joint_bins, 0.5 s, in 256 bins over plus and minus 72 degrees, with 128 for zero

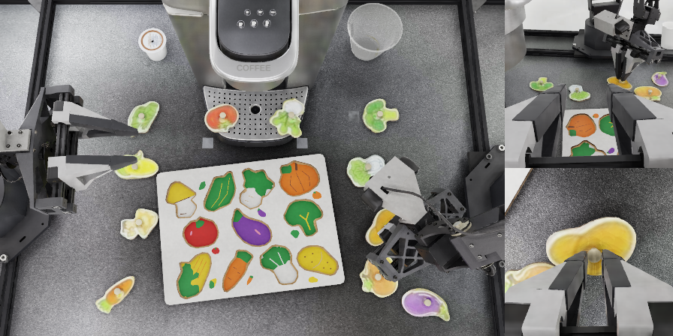R joints 24 -11 53 -21 45 85, -46 -214 47, 20 17 -97, 68 -73 1, 10. L joints 11 -48 73 18 -24 -20, 27 159 267, 6 -100 -1, -100 -6 4, 29. Camera -138 -1 792, 25 1 -97, 0 -100 -1

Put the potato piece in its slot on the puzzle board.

116 124 124 154 117 28 0 133 153 122 112 138 144 103
